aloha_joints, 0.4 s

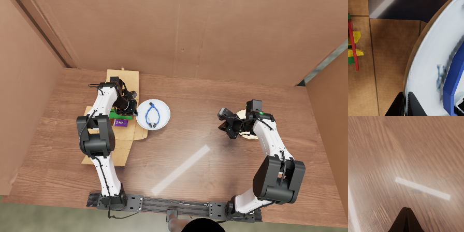R joints -6 102 74 -54 -36 -65, 362 -192 135, 21 53 -82, 88 -46 -8, 0. L joints 8 126 101 -67 23 6, 422 246 91, 4 -41 -91, 4 -91 41, 4. Camera 17 28 932, 44 2 -90, 8 -100 2
[0.147, 2.196, 1.770, -1.177, 0.395, 0.102, 0.05, -0.101, 1.778, 1.290, -0.944, -0.623, -1.142, 0.00]

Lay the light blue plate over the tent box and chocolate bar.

[0.313, 2.173, 1.816, -1.257, 0.424, 0.318, 0.00, -0.101, 1.778, 1.290, -0.944, -0.623, -1.142, 0.00]
